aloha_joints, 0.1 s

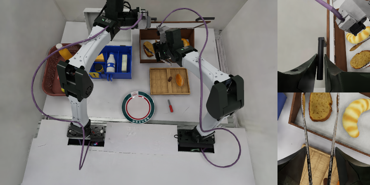R joints 26 107 83 -20 0 -1, 449 -91 142, 64 31 -70, 44 -90 1, 57. L joints -22 120 117 -17 48 63, 522 -4 315, 33 -91 -25, -69 -5 -72, 11. Camera -26 25 839, 31 0 -95, 5 -100 2
[-0.382, 2.094, 2.042, -0.293, 0.834, 1.102, 0.13, 0.453, 1.875, 1.448, -0.341, 0.005, -0.018, 0.66]

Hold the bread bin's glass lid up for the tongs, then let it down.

[-0.382, 2.094, 2.042, -0.293, 0.834, 1.102, 0.06, 0.445, 1.912, 1.382, -0.267, -0.009, -0.029, 0.62]
